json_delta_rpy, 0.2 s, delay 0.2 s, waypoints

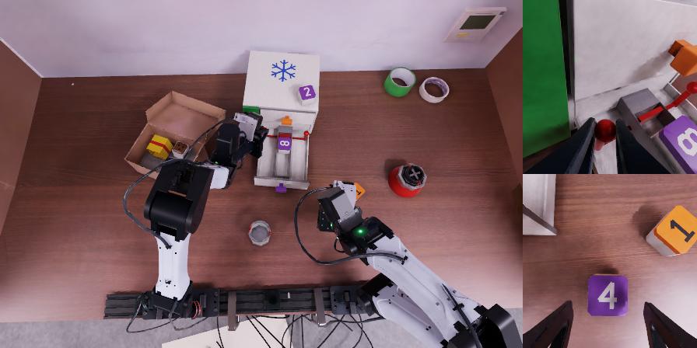R 228 -172 72, 48 -6 -88, -11 -99 0, 59. L 498 17 56, 70 -62 -36, -58 -78 23, 17. Camera 29 34 894, 36 -1 -93, -2 -100 0

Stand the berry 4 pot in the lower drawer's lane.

{"right": {"position": {"x": 8.0, "y": -0.9, "z": -22.6}, "rotation": {"roll": 0.0, "pitch": 0.0, "yaw": -0.1}, "grip": 0.64}, "left": {"position": {"x": -0.4, "y": 0.8, "z": 0.8}, "rotation": {"roll": -0.1, "pitch": 0.1, "yaw": -0.4}, "grip": 0.00}}
